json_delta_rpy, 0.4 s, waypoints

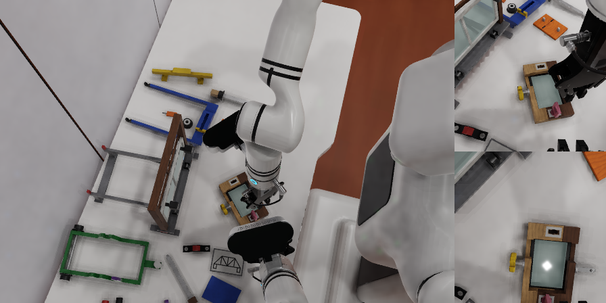R 228 6 63, -8 5 -100, -62 -78 1, 13. L 200 84 82, 18 -49 -85, -86 -50 10, 14. Camera 227 260 949, 11 -36 -93, -96 -29 0

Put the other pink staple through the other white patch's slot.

{"right": {"position": {"x": -15.0, "y": -128.4, "z": 0.8}, "rotation": {"roll": 7.9, "pitch": 3.2, "yaw": 22.6}, "grip": 0.20}, "left": {"position": {"x": 34.9, "y": -36.6, "z": 30.9}, "rotation": {"roll": 10.5, "pitch": 18.6, "yaw": 17.4}}}
